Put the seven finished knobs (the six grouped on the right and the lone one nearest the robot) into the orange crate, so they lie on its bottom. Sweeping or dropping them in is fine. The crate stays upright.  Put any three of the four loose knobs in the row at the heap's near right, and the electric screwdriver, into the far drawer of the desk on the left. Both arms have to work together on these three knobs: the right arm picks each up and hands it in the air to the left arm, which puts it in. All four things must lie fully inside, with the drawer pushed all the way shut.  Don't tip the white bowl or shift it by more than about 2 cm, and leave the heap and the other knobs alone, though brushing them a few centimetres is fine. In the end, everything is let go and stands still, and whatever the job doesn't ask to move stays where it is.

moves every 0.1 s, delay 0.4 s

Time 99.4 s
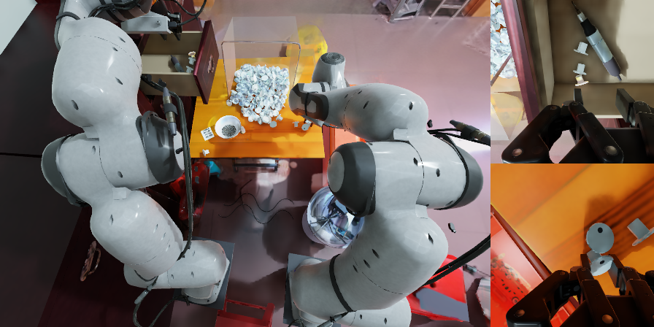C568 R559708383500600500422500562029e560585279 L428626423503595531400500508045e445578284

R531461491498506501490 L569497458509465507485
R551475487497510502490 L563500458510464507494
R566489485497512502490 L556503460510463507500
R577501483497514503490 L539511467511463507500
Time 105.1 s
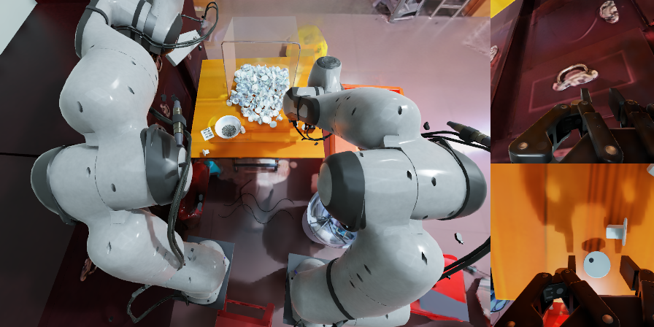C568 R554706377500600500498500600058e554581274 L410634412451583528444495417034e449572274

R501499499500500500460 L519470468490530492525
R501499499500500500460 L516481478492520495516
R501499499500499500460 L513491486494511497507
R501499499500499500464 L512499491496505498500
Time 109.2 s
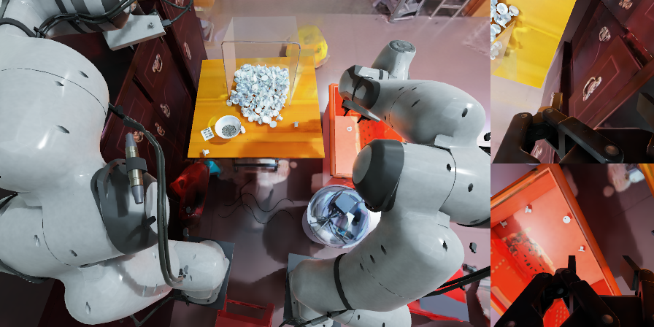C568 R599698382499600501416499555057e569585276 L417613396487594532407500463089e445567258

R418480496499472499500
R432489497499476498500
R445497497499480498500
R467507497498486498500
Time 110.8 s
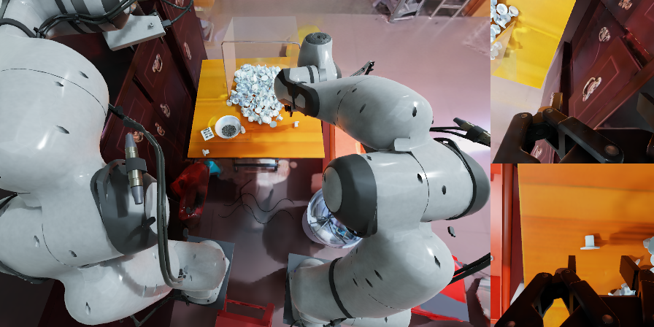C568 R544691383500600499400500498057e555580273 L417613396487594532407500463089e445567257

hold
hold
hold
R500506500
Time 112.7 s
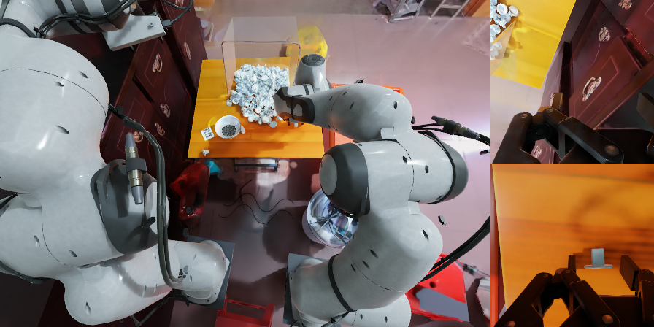C568 R544709384499600500400499496057e556586280 L417613396487594532407500463089e445567257

R499499499500500500464
R499499499500500500469
R499499499500500500469
R499499499500500500469
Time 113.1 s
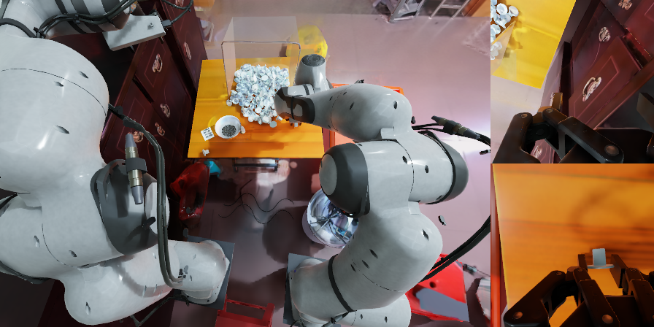C568 R545709384500600500400500497033e556586280 L417613396487594532407500463089e445567257

hold
hold
hold
hold
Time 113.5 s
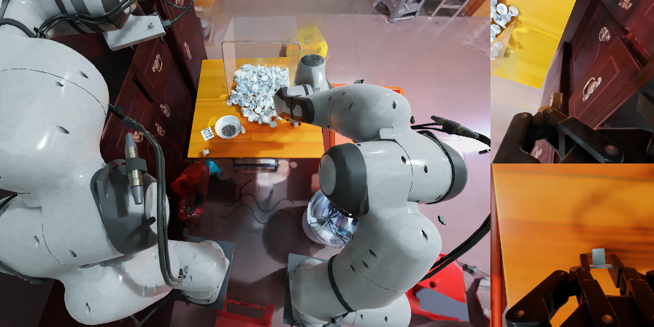C568 R545709384500600500400500498031e556586280 L417613396487594532407500463089e445567257

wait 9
R500493500
R500486500
R502472499
R505462497
R518460490498504501490
R530462485497506501490
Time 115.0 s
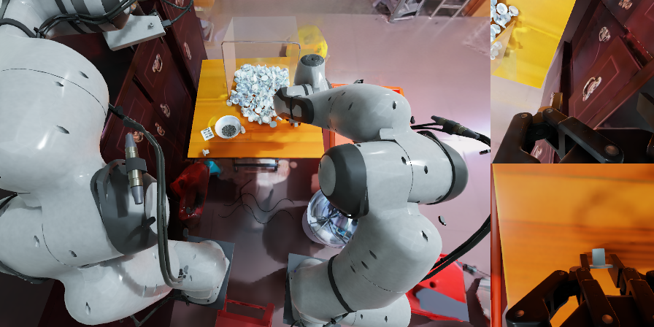C568 R544709384500600500400500498031e556586280 L417613396487594532407500463089e445567257

R551476478497509501490
R566489473497511501490
R576501469497513501490
R580506467497514502490
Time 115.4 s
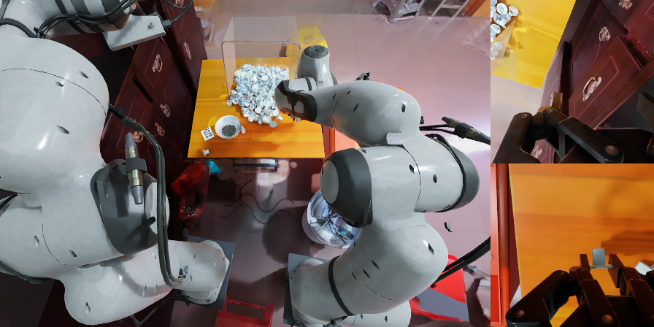C568 R547699384501600502400501500031e556582275 L417613396487594532407500463089e445567257

R579508468498514502490
R578508471500513502490
R578508473501513502490
R577508474501513502490
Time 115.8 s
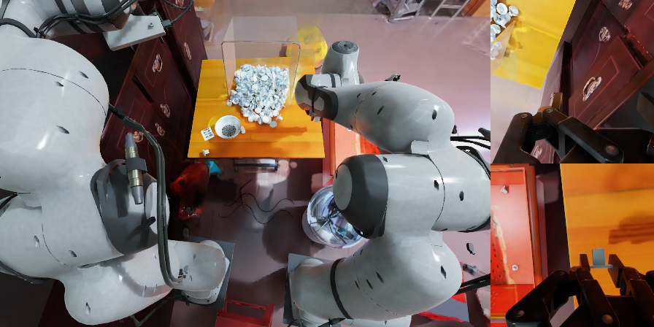C568 R567695378502600501401502514031e560579270 L417613396487594532407500463089e445567257

R576508476501513502490
R574508478501513502490
R564508483501510502490
R555509487501508502490
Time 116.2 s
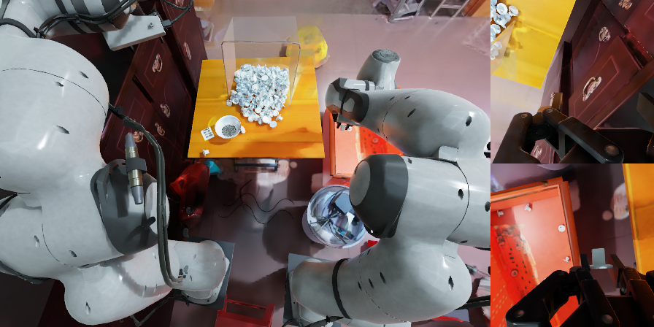C568 R590697370502600499404502529031e564577267 L417613396487594532407500463089e445567257

R534509496501504501490
R517508504
R505507510500499501517
R501505511500498502517
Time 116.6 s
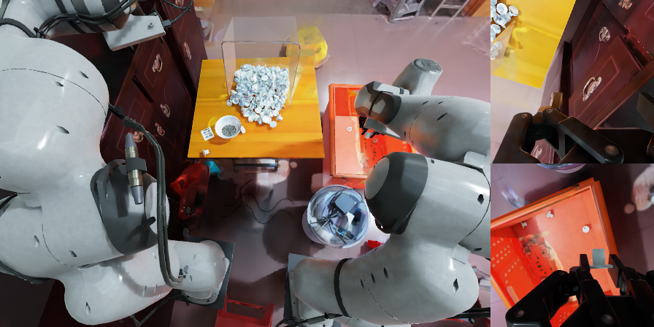C568 R616698360501600499411501546031e570577265 L417613396487594532407500463089e445567257

R482504510501499501527
R462502507501501500520
R434499503502503499512
R412495497503506498500
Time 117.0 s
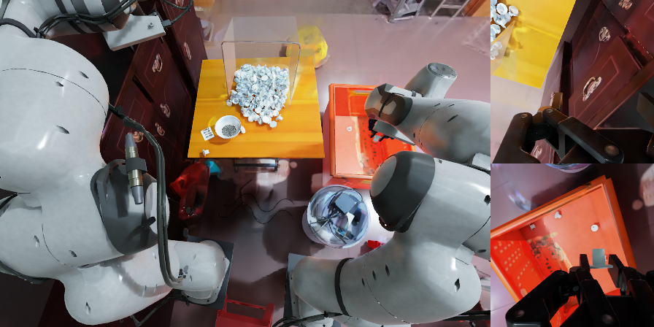C568 R622698358501600500413501550034e572578265 L417613396487594532407500463089e445567257

R397490490503508497500
R392487484503509496500
R392486481503509495500
R394486480504509495500
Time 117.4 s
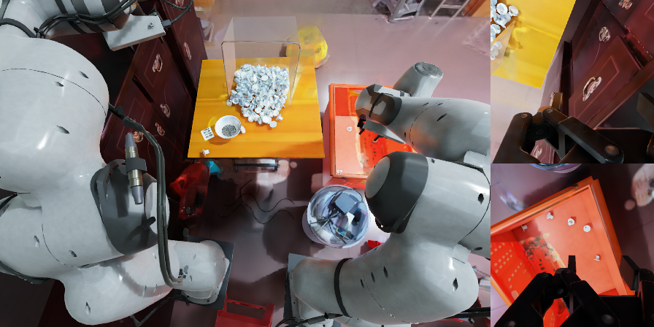C568 R611700361501600501414500551057e569577264 L417613396487594532407500463089e445567257

R397487480504509495500
R399488482504510495500
R400489483504510495500
R400490486504510494500
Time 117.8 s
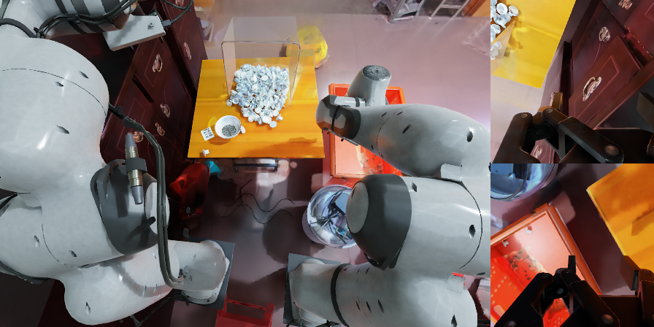C568 R578697360503600503418500558057e559572257 L417613396487594532407500463089e445567257

R400490487504509494500
R400491488503509495500
R401491489502510495500
R402489491502510494500
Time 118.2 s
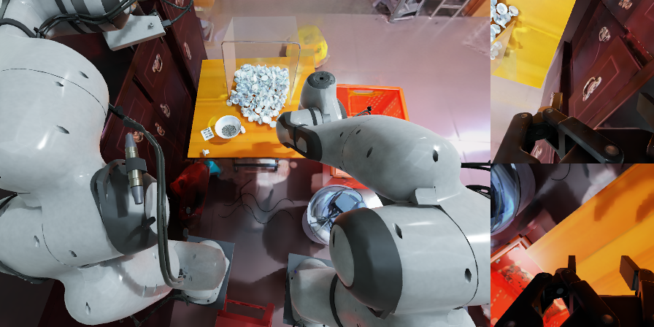C568 R544694355506600507424500565057e551569250 L417613396487594532407500463089e445567257

R401490495501511494500
R399493498501511494500
R397496500501511494500
R396497502501511494500
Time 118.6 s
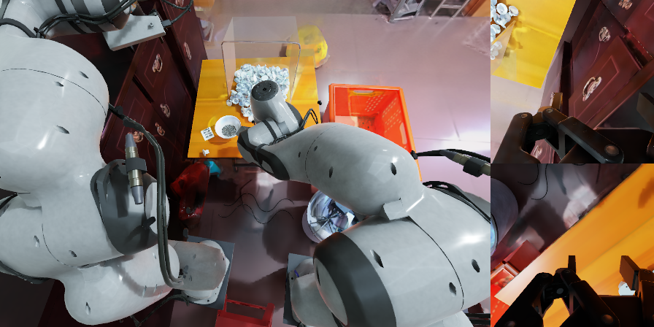C568 R511691350509599511430499571057e545569248 L417613396487594532407500463089e445567257

R396498503501511494500
R396499505501511494500
R410505507500510494500
R424511509500509495500
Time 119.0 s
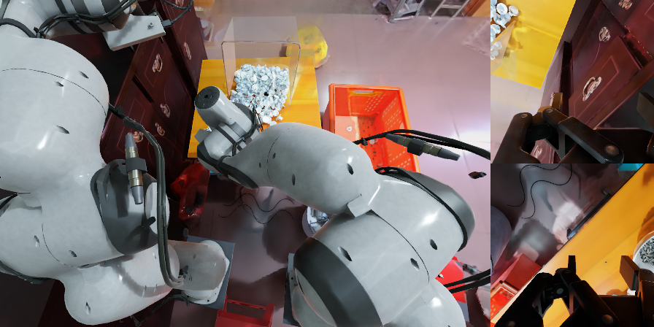C568 R479687346514598514437498578057e537571253 L417613396487594532407500463089e445567257

R451519513500507495500
R472523515500505496500
R489517515500504496500
R498509512500503496500
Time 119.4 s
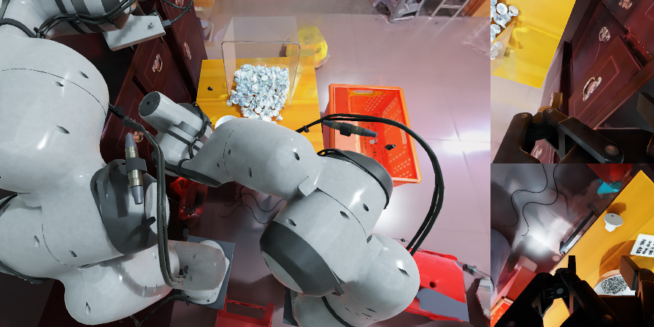C568 R449685342517597514444498583057e526579262 L417613396487594532407500463089e445567257

R501502509500502496500
R501498506500501496500
R502498505500501496500
R502499505500501497500
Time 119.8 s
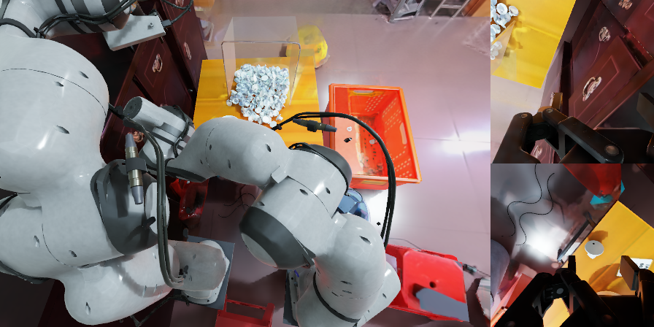C568 R439691344519597513447499585057e518586268 L417613396487594532407500463089e445567257

R501500504
R500501503
R500501502
hold
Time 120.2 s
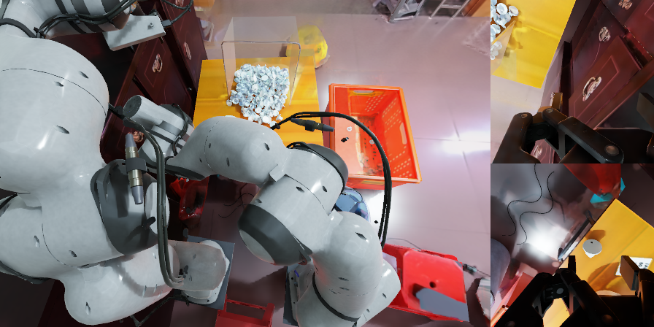C568 R439691345520597513447499585057e518588269 L417613396487594532407500463089e445567257

hold
hold
hold
hold
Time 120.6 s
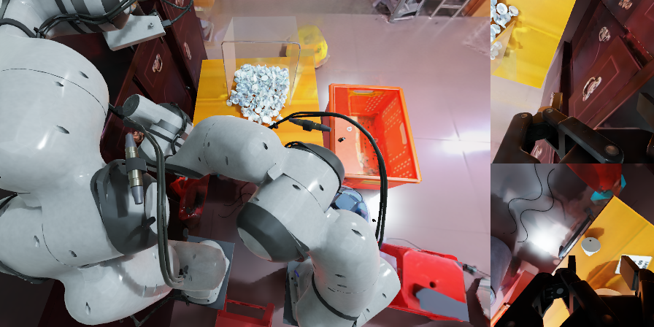C568 R439691346522597513448500585057e517589270 L417613396487594532407500463089e445567257

R502506500
R504512501
R506523503
R507531504
R506537505
R505539505
R503535505
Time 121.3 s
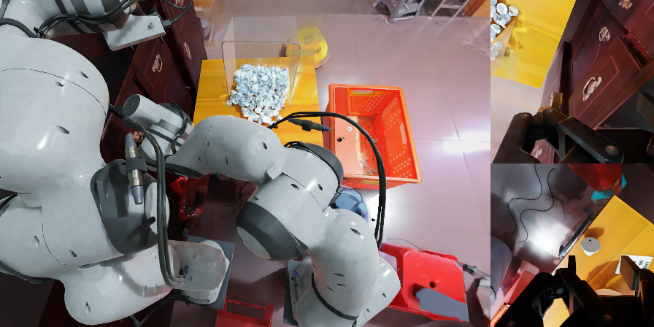C568 R440692346522597513448501586057e516590271 L417613396487594532407500463089e445567257

R502530504
R500520503502499502500
R499511501502499502500
R498505500502499503500
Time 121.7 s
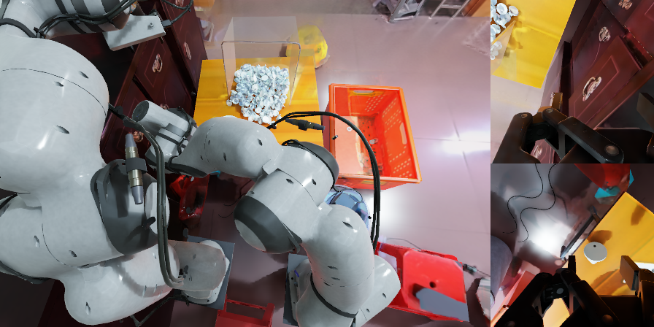C568 R443702348524596512449502586057e515592273 L417613396487594532407500463089e445567257

R497502500501499503500
R498502500501499503460
R498502500501499503460
R499502499501499502460
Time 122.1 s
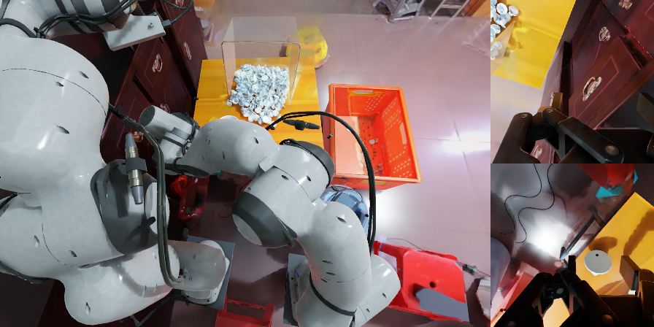C568 R444708349525596512449503586057e514595275 L417613396487594532407500463089e445567257

R501501499501500502460
R502499499500500501464
R502498499500500500469
R502498498500500500469
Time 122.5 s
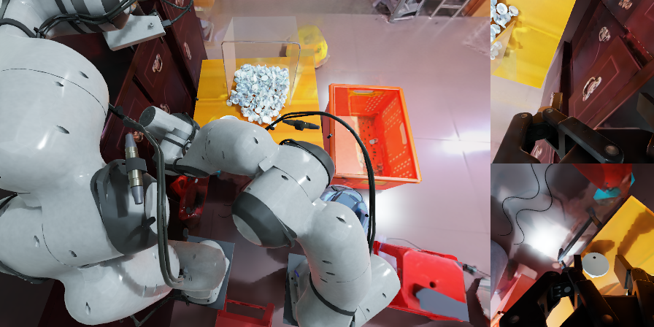C568 R443708349523596513448501585040e514595275 L417613396487594532407500463089e445567257

R502498498500500500469
R502498499
R502498499
R501499500
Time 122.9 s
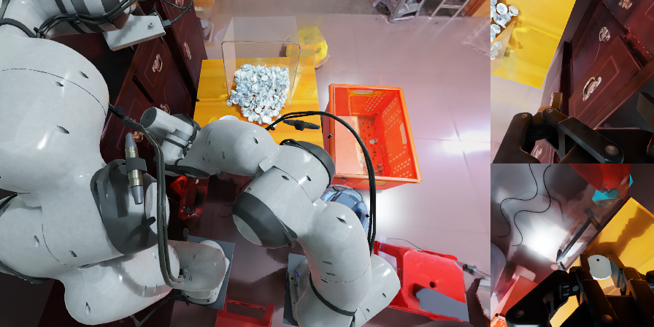C568 R442709349522597513448500585031e515594275 L417613396487594532407500463089e445567257

hold
hold
hold
hold
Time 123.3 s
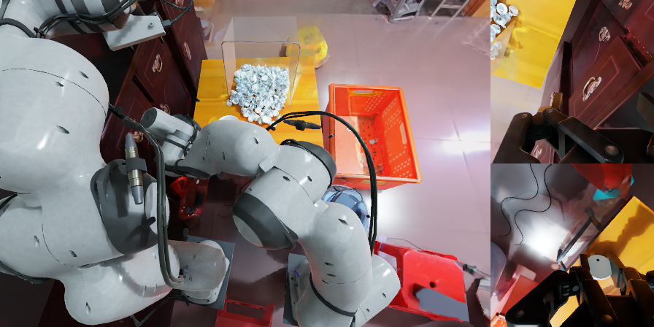C568 R443708349522597513448500585031e515594274 L417613396487594532407500463089e445567257

hold
R498493499
R497485498
R499471498
R502460497
R520458496498500500490
R537460495496499500490
R563474496495498501490
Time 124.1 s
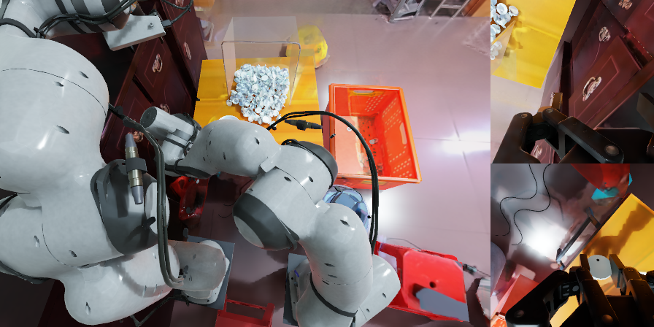C568 R443706349522597514448499585031e516593274 L417613396487594532407500463089e445567257

R581486497494497501490
R592496498495497502490
R595502497495496503490
R594503496496496504490
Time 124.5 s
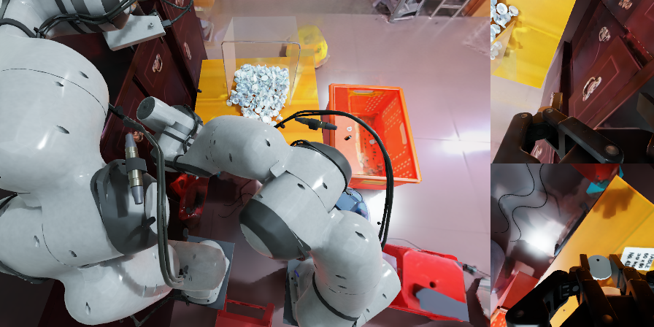C568 R445697351520597516449496586031e519588271 L417613396487594532407500463089e445567257

R593502496496495504490
R591501496497495504490
R590500497497495505490
R588501498497495505490
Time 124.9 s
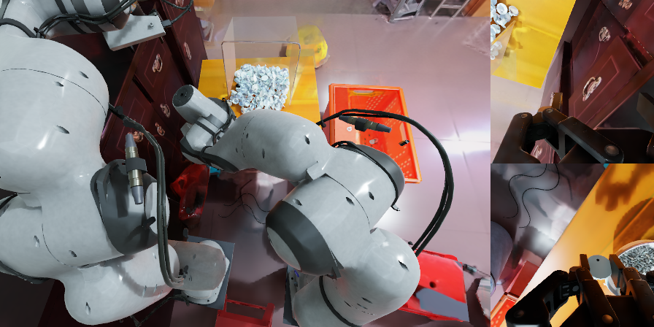C568 R470694354519597512449499586031e530579265 L417613396487594532407500463089e445567257

R588501500497495505490
R587501501497495504490
R586501503497495504490
R585502504497495505490
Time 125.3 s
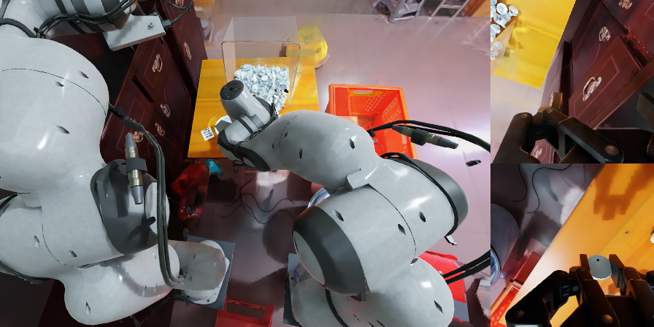C568 R503696356515598509448500585031e541573258 L417613396487594532407500463089e445567257

R584502505497495505490
R584503507497495505490
R584503508498495505490
R583504510498495505490
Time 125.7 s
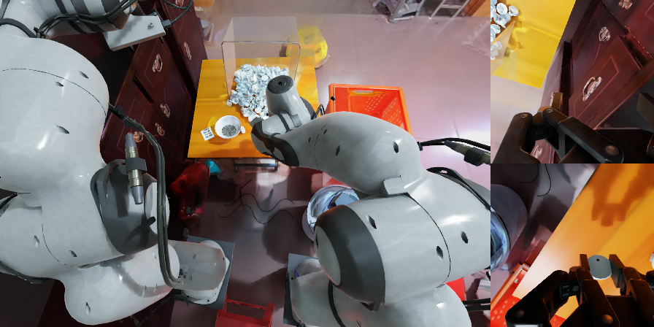C568 R532696357512599507446501584031e548570254 L417613396487594532407500463089e445567257

R584505512498495505490
R584506515497495505490
R585508519497495505490
R584510520496495505490
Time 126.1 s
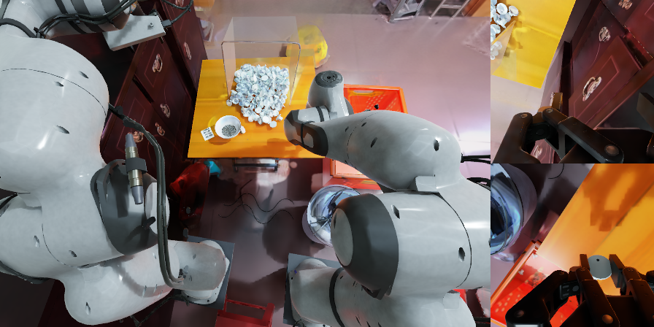C568 R560697358508600505445501584031e554570254 L417613396487594532407500463089e445567257

R583511520495495505490
R572510518495495505490
R561509518495495505490
R536507516495495504490
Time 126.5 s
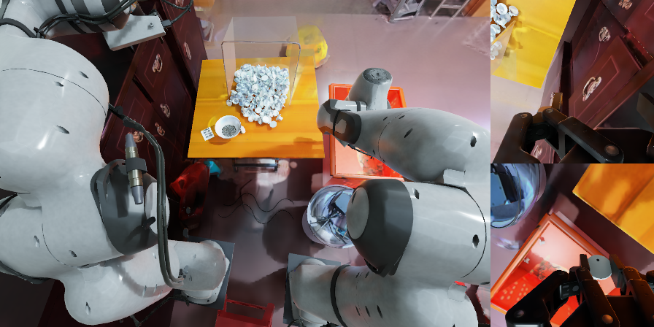C568 R588697359505600505445499583031e560572257 L417613396487594532407500463089e445567257

R516506515496495503490
R502504513496496503540
R496502510497496503540
R495501508497496503540
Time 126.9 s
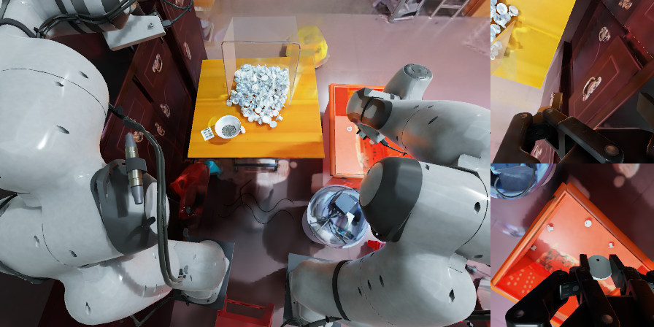C568 R609698361503600503444499583031e567576263 L417613396487594532407500463089e445567257

R495501508497496503540
R496502507498497502540
R497502507498498502532
R497502506498498502523
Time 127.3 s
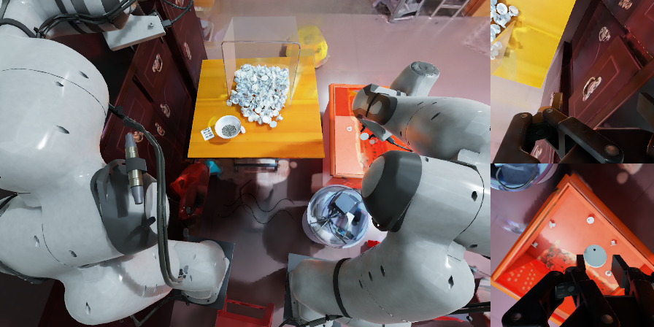C568 R614699363502600502443500582043e569578266 L417613396487594532407500463089e445567257

R498501505499498502514
R499501504499499501506
hold
hold
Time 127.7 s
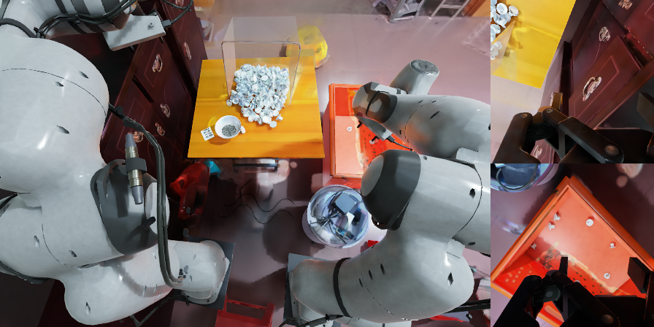C568 R613699363501600501442500581078e569578267 L417613396487594532407500463089e445567257

hold
hold
hold
hold
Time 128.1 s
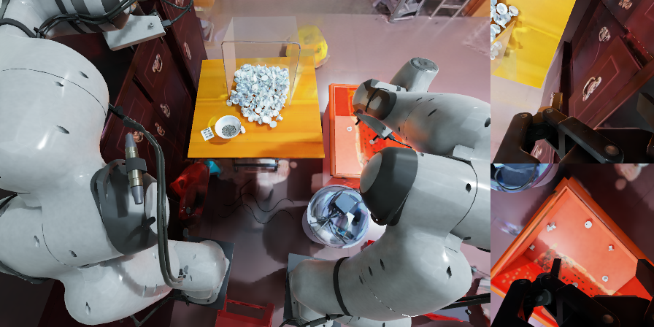C568 R613700365500600500440500580088e570579268 L417613396487594532407500463089e445567257

hold
hold
hold
hold
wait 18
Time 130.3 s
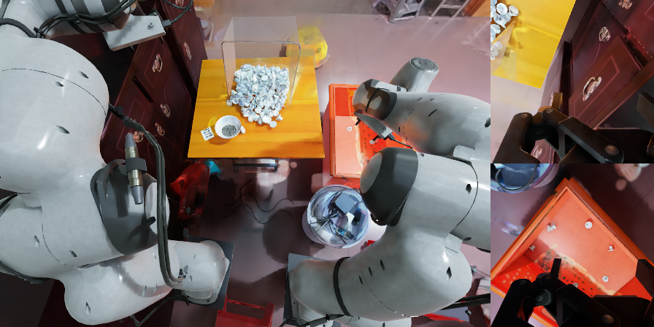C568 R613700364500600500441500580088e569579268 L417613396487594532407500463089e445567257

done
